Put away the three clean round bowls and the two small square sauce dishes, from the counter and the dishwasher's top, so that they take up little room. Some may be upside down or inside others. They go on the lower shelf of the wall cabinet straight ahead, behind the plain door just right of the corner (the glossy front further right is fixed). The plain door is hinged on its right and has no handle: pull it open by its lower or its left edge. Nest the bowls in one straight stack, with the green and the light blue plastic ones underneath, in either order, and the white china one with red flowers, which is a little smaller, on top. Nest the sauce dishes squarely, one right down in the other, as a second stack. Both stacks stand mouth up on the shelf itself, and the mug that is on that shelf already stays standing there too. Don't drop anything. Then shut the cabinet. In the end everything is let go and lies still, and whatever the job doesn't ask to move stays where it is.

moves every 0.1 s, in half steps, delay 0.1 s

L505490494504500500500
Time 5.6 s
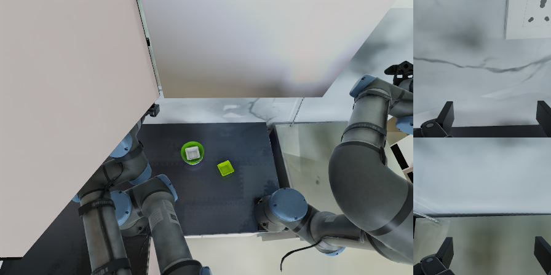C561 R664665391498587550600500505087 L438662383496552585600503503088

L514464479516498503500
L528432454529496509500
L540402429545494510500
L550388406555496509500
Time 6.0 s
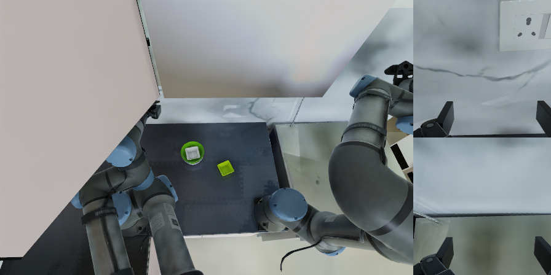C561 R664665391498587550600500505087 L442654378493541591600506505088

L554384388562496507500
L553394378560498505500
L545410381556500501500
L535434399544502500500
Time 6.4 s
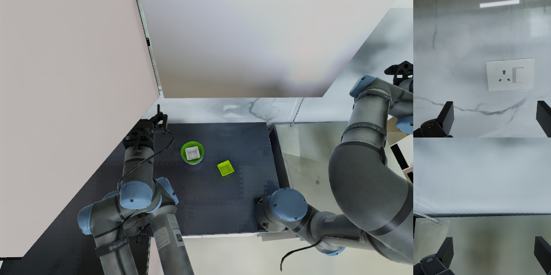C561 R664665391498587550600500505087 L451633358490504599599507510088

L520460431530502499500
L509482469514502499500
L503496494
hold
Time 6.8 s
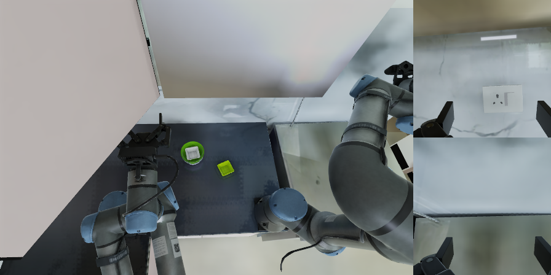C561 R664665391498587550600500505087 L455626346491486599599505510088

hold
hold
L493484487506496501500
L474448454526486498500
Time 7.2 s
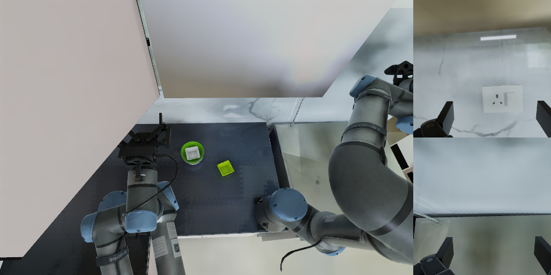C561 R664665391498587550600500505087 L455626346491486599599505510088

L456406406549476492500
L445390367565470488500
L450404359564474486500
L465436391547484490500
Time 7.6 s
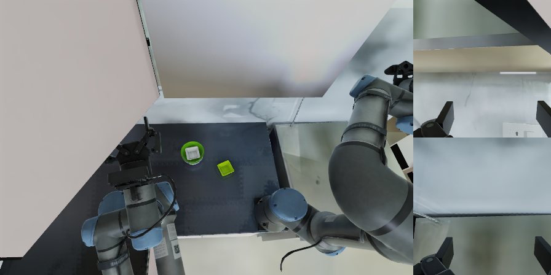C561 R664665391498587550600500505087 L447611329476458588597495524088

L484472448523494494500
L497494488506498499500
hold
hold
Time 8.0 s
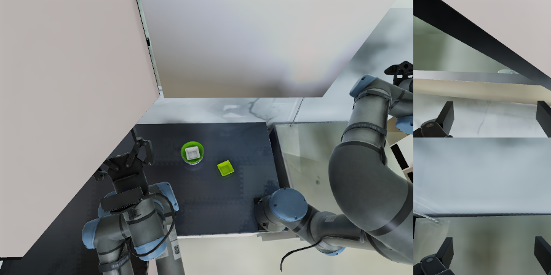C561 R664665391498587550600500505087 L444605319470446579595487528088

hold
hold
L502492500504502502460
L502486498506502503460
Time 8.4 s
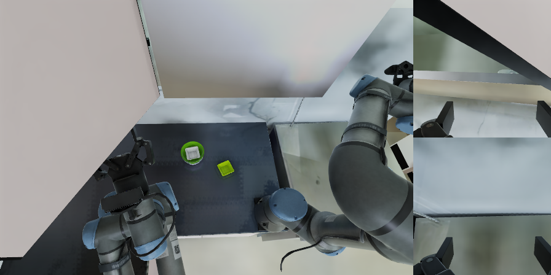C561 R664665391498587550600500505087 L444605319470446578595487528088

L502482500508500503460
L502480498508500503460
L502476498512500505460
L504476498512500505460
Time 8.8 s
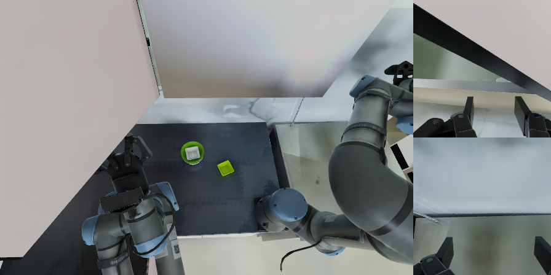C561 R664665391498587550600500505087 L444601318471441576596488527041

L502478500512498505466
L504478500512500503482
L502480500510500503492
L502484502508500503500
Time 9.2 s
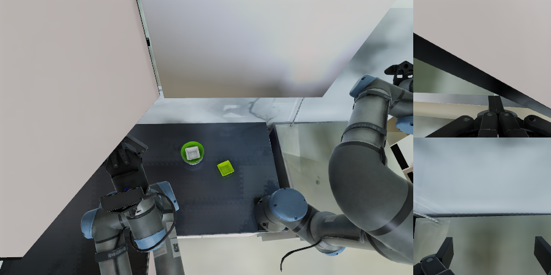C561 R664665391498587550600500505087 L445597318473435571596488526001

L504490498
L508492497
L511496493
L511498493
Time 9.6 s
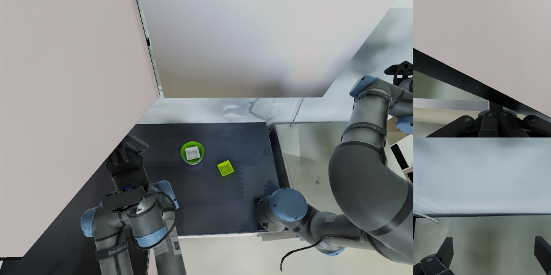C561 R664665391498587550600500505087 L446595318474433569596489526000

L511498491502502502500
L511498489
L511498489502504504500
L511498489
